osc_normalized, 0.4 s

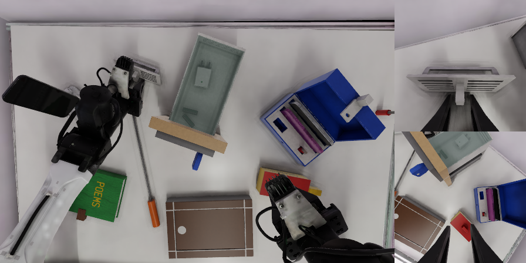R 387 -145 217, 39 20 -90, 58 -81 7, 36. L 626 193 17, 68 -24 -69, -34 -94 -1, 31. Camera 537 8 599, -8 2 -100, 0 -100 -2

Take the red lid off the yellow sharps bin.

[-0.112, -0.189, -0.200, -0.233, 0.187, 0.469, 0.23, -0.047, 0.003, 0.079, -0.007, -0.003, -0.013, 0.34]
